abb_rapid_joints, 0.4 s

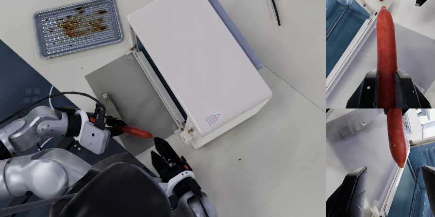R joints -2 -18 27 -42 -42 -19 57, 155 63 99, 20 92 -34, 45 22 86, 46. L joints 62 44 31 -52 -5 -12 -36, 138 150 92, 62 -56 -55, -77 -35 -52, 12. Camera 69 -39 919, 19 18 -97, 69 -73 0
T_ROB_R: MoveAbsJ [-2.0,-18.1,27.2,-41.9,-42.5,-19.3,56.8], vmax, fine, tool0;
T_ROB_R: g_MoveTo 45.5;
T_ROB_L: MoveAbsJ [62.5,44.5,31.1,-52.1,-4.6,-11.7,-35.8], vmax, fine, tool0;
T_ROB_L: g_MoveTo 11.7;

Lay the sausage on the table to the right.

T_ROB_R: MoveAbsJ [-5.5,-9.5,34.9,-36.7,-51.9,-15.9,57.1], vmax, fine, tool0;
T_ROB_R: g_MoveTo 39.5;
T_ROB_L: g_MoveTo 5.2;
